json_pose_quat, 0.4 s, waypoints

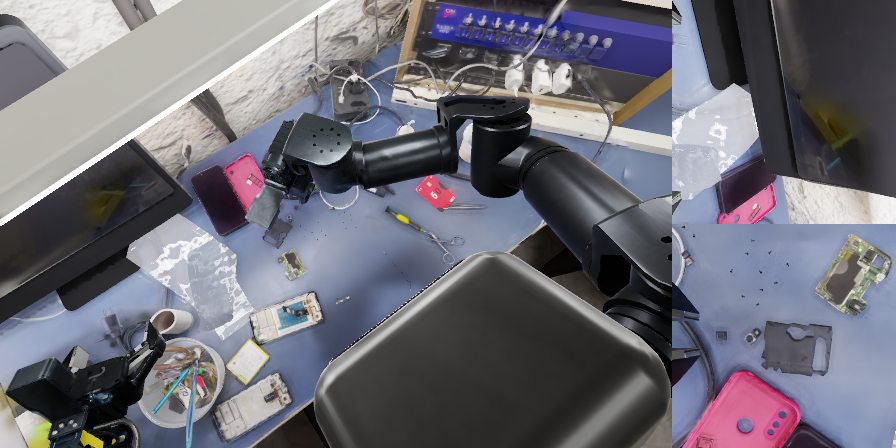R 449 -64 53, -1 0 -100, 87 49 -1, 22. L 360 318 222, 79 -24 -57, -28 -96 2, 107. Camera 162 33 853, 22 -15 -96, -58 -82 0
{"right": {"position": [0.449, -0.064, 0.053], "rotation": [0.005, -0.505, -0.863, 0.001], "gripper": 0.022}, "left": {"position": [0.360, 0.318, 0.222], "rotation": [0.077, 0.877, -0.121, 0.458], "gripper": 0.107}}

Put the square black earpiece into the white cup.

{"right": {"position": [0.440, -0.045, 0.014], "rotation": [0.003, -0.503, -0.864, 0.000], "gripper": 0.021}}
